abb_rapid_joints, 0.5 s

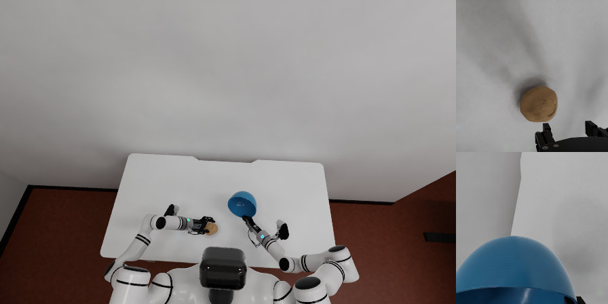R joints 26 90 -4 88 -65 -44 41, 325 -82 102, 66 54 -53, -46 -26 -85, 4. L joints -8 -106 -69 -85 115 -60 -61, 279 91 89, 15 -59 -79, 75 -45 48, 52. Camera 9 -13 1320, 49 3 -87, 6 -100 0
T_ROB_R: MoveAbsJ [25.7,89.9,-3.6,87.7,-65.4,-44.4,40.7], vmax, fine, tool0;
T_ROB_R: g_MoveTo 4.5;
T_ROB_L: MoveAbsJ [-8.2,-105.9,-68.8,-85.4,115.5,-60.0,-61.1], vmax, fine, tool0;
T_ROB_L: g_MoveTo 52.2;

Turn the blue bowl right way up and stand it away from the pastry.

T_ROB_R: MoveAbsJ [18.5,87.9,2.2,94.8,-59.8,-39.5,61.5], vmax, fine, tool0;
T_ROB_R: g_MoveTo 0.0;
T_ROB_L: MoveAbsJ [-1.5,-112.5,-70.5,-92.5,129.1,-61.5,-91.2], vmax, fine, tool0;
T_ROB_L: g_MoveTo 62.0;
